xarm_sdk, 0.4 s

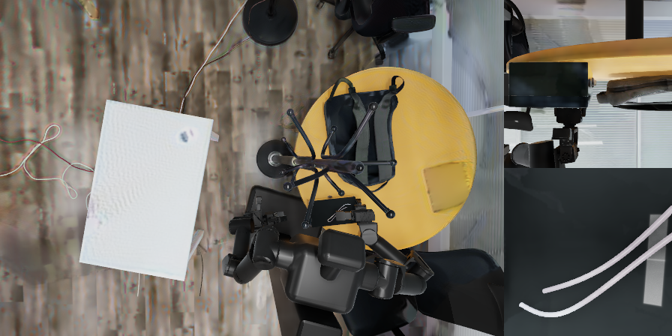R 200 -264 46, 8 -20 -98, 94 35 0, 76. L 69 91 39, 39 -92 -1, 0 -1 100, 107. Camera 316 385 1746, -3 -3 -100, 26 -97 2
right.set_servo_cartesian([200.3, -263.8, 45.5, 179.8, 12.3, 110.6])
right.set_gripper_position(608)
left.set_servo_cartesian([69.1, 90.9, 38.8, 90.6, -0.3, 22.7])
left.set_gripper_position(850)

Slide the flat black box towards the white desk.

right.set_servo_cartesian([186.1, -209.1, 44.2, 179.9, 10.1, 113.2])
left.set_servo_cartesian([69.7, 86.6, 38.3, 90.5, -0.3, 22.7])
